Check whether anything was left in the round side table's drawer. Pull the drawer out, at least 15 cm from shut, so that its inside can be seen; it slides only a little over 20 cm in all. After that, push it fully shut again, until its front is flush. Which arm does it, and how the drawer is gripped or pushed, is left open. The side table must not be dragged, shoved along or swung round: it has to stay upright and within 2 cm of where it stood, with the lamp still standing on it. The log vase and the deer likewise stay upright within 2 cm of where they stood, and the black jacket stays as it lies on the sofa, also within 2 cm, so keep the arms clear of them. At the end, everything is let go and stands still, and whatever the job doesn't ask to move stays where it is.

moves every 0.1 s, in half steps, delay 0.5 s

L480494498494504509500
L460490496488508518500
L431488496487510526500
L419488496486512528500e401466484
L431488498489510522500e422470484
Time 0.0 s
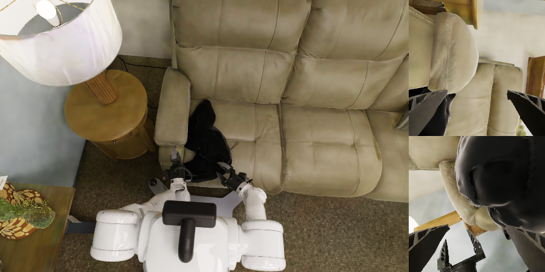C568 R523830333432529567496590457086e557753239 L468815356490507599488401506086e431751261

L426496493488508520500
L426498493485510523500
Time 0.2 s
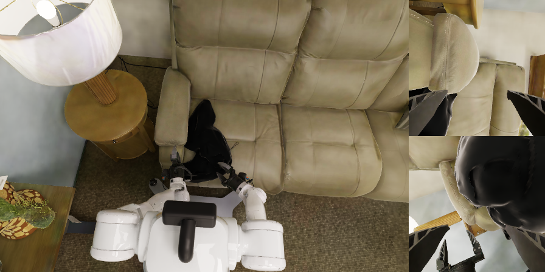C568 R523830333432529567496590457086e557753239 L464814355493512599496401512086e423749261

L427494499487508524500
L427490505489510522500
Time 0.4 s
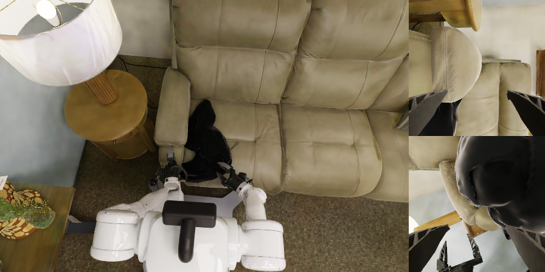C568 R523830333432529567496590457086e557753239 L458813355496516599505402517086e414746259

L425492505489512524500
L427494505489510522500
